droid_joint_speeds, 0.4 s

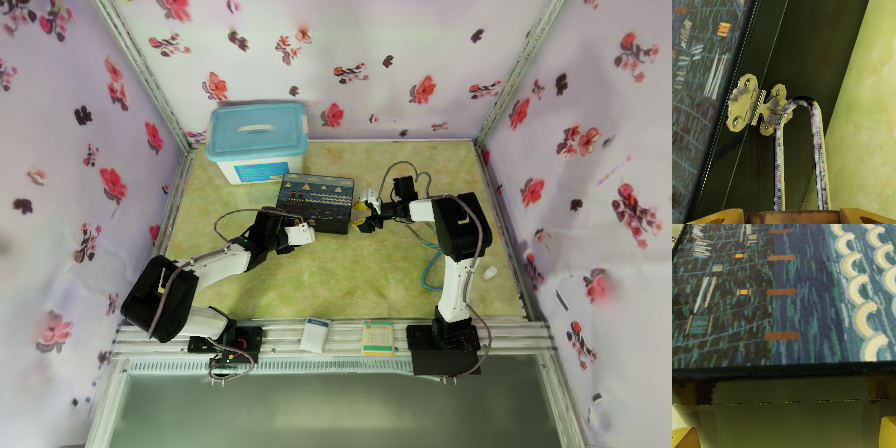R joints 12 117 61 3 -62 -49, 379 -70 59, 9 92 -37, 99 -10 -1, 58. L joints -29 80 33 6 6 55, 312 110 81, 60 -46 -66, -79 -21 -57, 29. Camera -165 -3 950, 50 -1 -87, -1 -100 0

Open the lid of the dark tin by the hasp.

[0.01, 0.00, 0.02, 0.00, 0.00, 0.01, 0.43, 0.01, 0.08, -0.47, 1.00, 0.12, 0.11, 0.79]
